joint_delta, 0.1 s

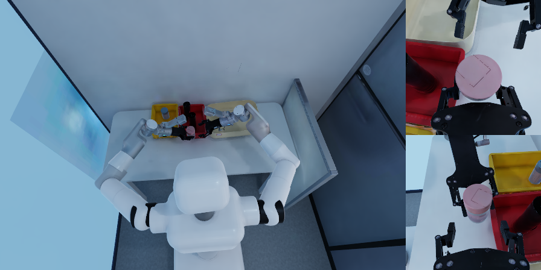R joints 67 33 -64 -73 38 22 62, 493 11 201, 0 84 -54, 100 0 0, 70. L joints -58 44 59 -86 -39 26 -51, 494 75 164, 20 -80 -57, -97 -24 0, 48. Camera -145 1 1220, 51 0 -86, -2 -100 -2

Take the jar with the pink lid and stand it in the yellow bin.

R500541514473508509502501 L532542474467476522547487
